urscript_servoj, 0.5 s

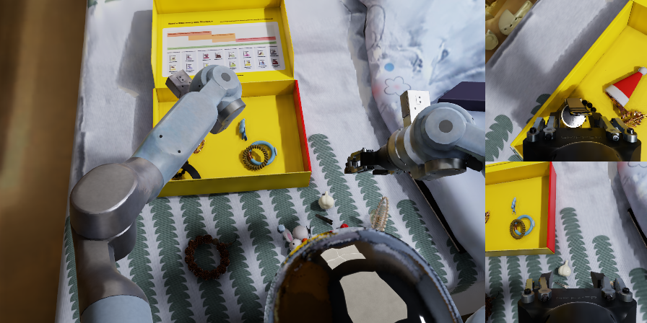R joints 12 13 -51 122 150 -27 62, 420 -252 179, 31 15 -94, -18 -96 -22, 57. L joints -14 -89 66 -39 -150 17 -82, 626 99 28, 11 36 -93, 48 -84 -27, 42. Camera -41 104 1223, 46 -12 -88, -25 -97 0
servoj([0.2100, 0.2294, -0.8868, 2.1310, 2.6118, -0.4764, 1.0735]) # right
rq_move(113) # right
servoj([-0.2472, -1.5473, 1.1498, -0.6892, -2.6213, 0.2904, -1.4272]) # left
rq_move(151) # left

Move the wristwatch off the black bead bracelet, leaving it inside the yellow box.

rq_move(111) # right
servoj([-0.2845, -1.5339, 1.1287, -0.7609, -2.6462, 0.2629, -1.4926]) # left
rq_move(167) # left
